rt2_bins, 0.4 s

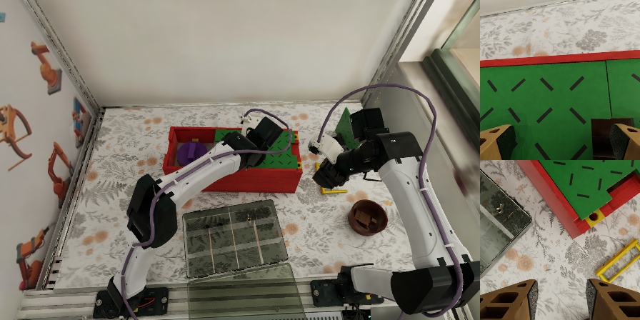R 265 -225 236, 30 38 -88, 77 -64 -1, 35. L 421 -30 167, 72 6 -69, -5 -99 -14, 70. Camera -102 16 879, 54 -3 -84, -5 -100 1

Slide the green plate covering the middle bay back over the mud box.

0 128 128 128 128 128 128 155 128 141 129 126 127 127 64
